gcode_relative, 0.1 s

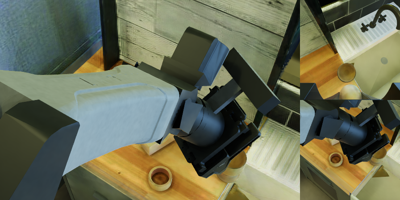R 326 -40 92, 51 -37 -78, -55 -84 4, 37. Camera 16 -131 633, 51 34 -79, 56 -83 0

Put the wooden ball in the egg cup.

G91 G1 X3.4 Y-4.2 Z-4.0 A-0.2 B-0.3 C0.0 S25.7
